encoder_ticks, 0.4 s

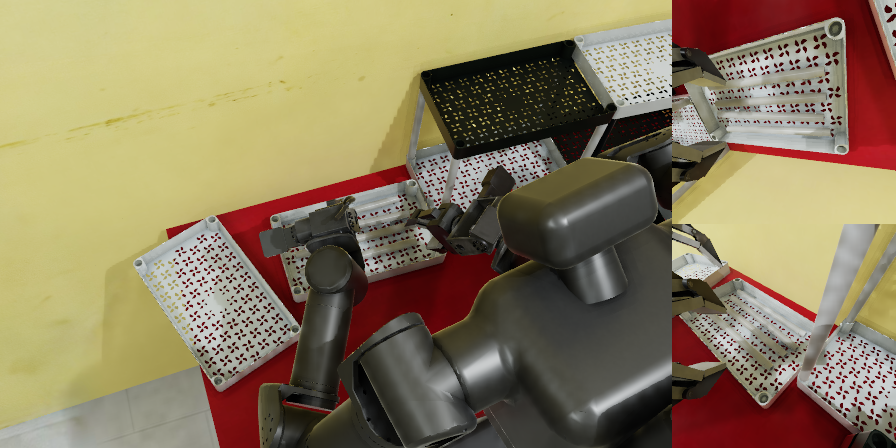R joints -48 -38 99 -130 -125 -68 -54, 365 -40 150, 55 24 -80, -68 -43 -60, 54. L joints -12 25 -32 -111 129 -21 71, 445 80 142, 36 -41 -84, 88 -16 45, 60. Camera -200 431 1375, 46 -23 -86, -45 -89 0
1501,1616,3179,573,621,1278,1437,54,1907,2329,1689,781,3511,1808,2852,60

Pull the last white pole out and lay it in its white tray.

done
